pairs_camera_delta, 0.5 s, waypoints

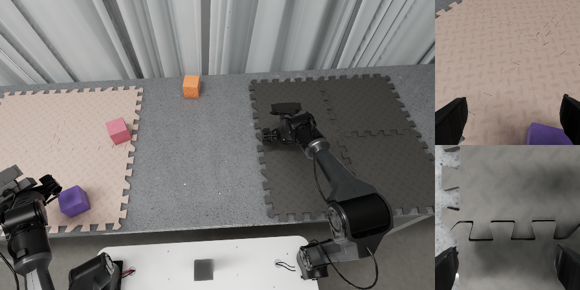R 213 -23 889, 1 12 99, 100 -6 0, 87. L -490 123 691, -50 -16 85, 75 -57 33, 87. Camera 795, -2 -52 -85

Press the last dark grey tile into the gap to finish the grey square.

R: position x=+8 y=+10 z=-86 rotation rx=+16.3 ry=-2.9 rz=-1.0 grip=+10 | L: position x=+0 y=+0 z=+0 rotation rx=+0.0 ry=-0.1 rz=+0.0 grip=+1
